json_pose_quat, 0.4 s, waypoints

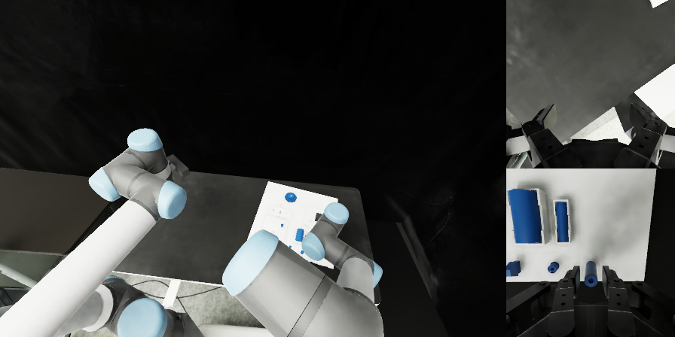R 302 -321 56, 0 0 -100, -27 -96 0, 27. L 336 247 307, 3 0 -100, -68 -74 -2, 85. Camera -127 -43 964, 70 1 -71, 3 -100 3
{"right": {"position": [0.302, -0.321, 0.056], "rotation": [0.001, 0.991, -0.136, 0.001], "gripper": 0.027}, "left": {"position": [0.336, 0.247, 0.307], "rotation": [0.006, -0.932, 0.363, -0.012], "gripper": 0.085}}

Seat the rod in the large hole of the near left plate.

{"right": {"position": [0.302, -0.321, 0.057], "rotation": [0.001, 0.991, -0.136, 0.000], "gripper": 0.000}, "left": {"position": [0.335, 0.247, 0.307]}}
